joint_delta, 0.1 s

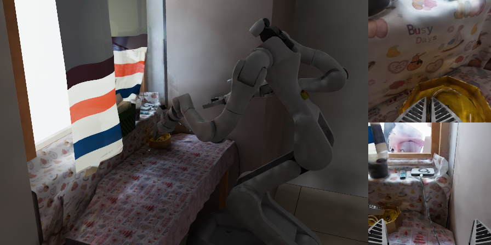R joints -128 4 9 -163 5 -16 5, 334 -275 217, 93 -4 -37, -4 -100 1, 119. L joints 32 10 38 -103 -38 63 23, 581 -102 46, 61 -37 -70, -52 -85 0, 3. Camera -281 1666 847, 34 -87 -34, -93 -36 0

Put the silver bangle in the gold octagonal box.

L492510504507488491502514
